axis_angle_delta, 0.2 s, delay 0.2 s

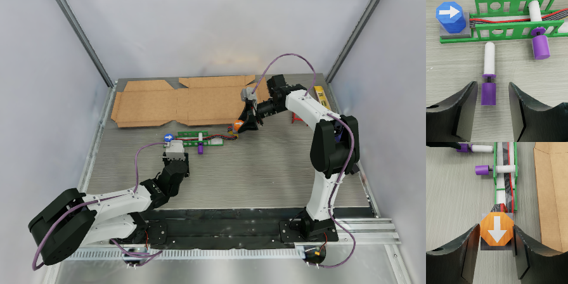R 379 -76 138, -7 90 -42, 100 4 -8, 38. L 263 164 60, 91 -5 -42, -5 -100 1, 40. Camera -112 24 853, 50 1 -87, -1 -100 -2

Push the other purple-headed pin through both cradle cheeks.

right position: 1.3 5.5 2.9; rotation: -0.17 -0.86 -0.49 3.6; gripper: 0.0
left position: -0.7 0.5 -0.8; rotation: 0.60 0.65 -0.47 1.7; gripper: 4.0
